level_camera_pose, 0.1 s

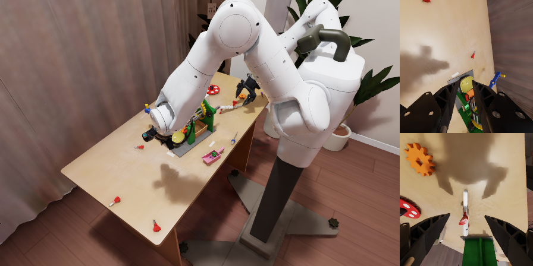R 230 791 1104, -43 90 -7, 37 11 -92, 75. L -158 650 656, -27 83 48, -48 -55 68, 29. Camera 856, 0 69 72, 100 0 0
R558698526457590493537511408075 L461663414473583548452445568029

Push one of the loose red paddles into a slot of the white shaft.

R559698528457590490538508408075 L461662414473583548452445568029
